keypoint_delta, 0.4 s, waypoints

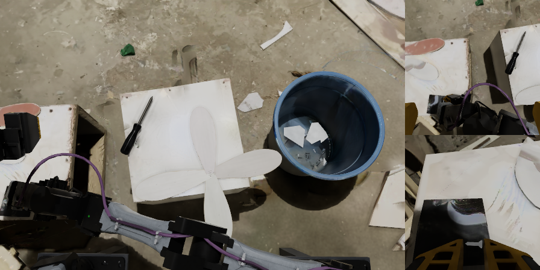R -443 841 36, -89 42 16, 18 0 98, 13. L -328 503 131, 0 89 46, 100 0 0, 93. Camera 1174, 0 97 22, 100 0 0

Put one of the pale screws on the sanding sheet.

R499505501499496503497496493 L500500500
